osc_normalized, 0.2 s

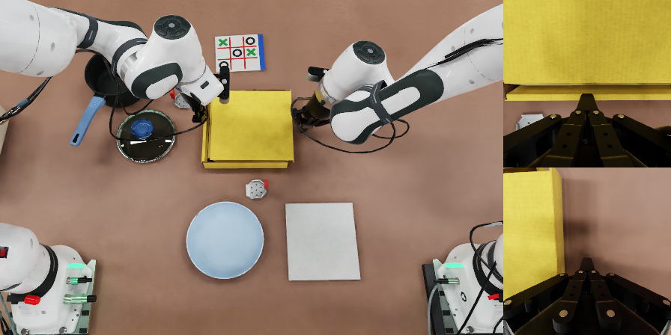R 406 -119 23, -1 29 -96, 3 -96 -29, 0. L 422 162 71, -2 -5 -100, -100 0 2, 0. Camera -108 16 1032, 36 1 -93, 0 -100 -1

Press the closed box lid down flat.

[0.000, 0.000, 0.000, 0.000, 0.000, 0.000, 1.00, -0.001, 0.058, -0.016, -0.012, 0.003, -0.003, 1.00]
